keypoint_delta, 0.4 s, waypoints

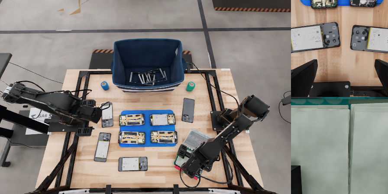R 244 904 32, -6 99 -12, -88 1 48, 77. L -278 757 211, 16 99 0, 0 0 -100, 69. Camera 928, -1 91 42, 100 1 0

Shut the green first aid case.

R501443503495500502503500498 L500500500500500504500500495
